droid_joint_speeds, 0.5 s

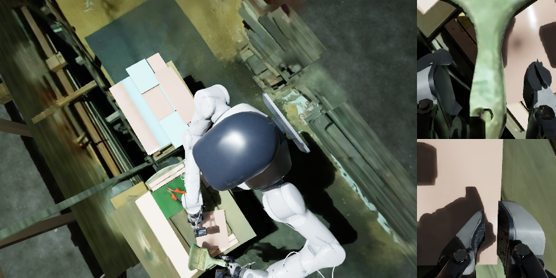R joints -53 -96 30 -68 -75 -10 45, 405 214 67, 34 61 -71, 92 -38 11, 10. L joints 118 -25 -114 -103 33 -38 -33, 380 420 186, 53 -41 -74, -64 -77 -3, 55. Camera 175 -4 1297, -9 -14 -99, -84 55 0

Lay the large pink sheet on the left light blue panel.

[0.03, 0.19, -0.33, -0.30, -0.28, -0.21, -0.06, 0.89, 0.00, 0.00, 0.00, 0.00, 0.00, 0.00, 0.00, 0.88]
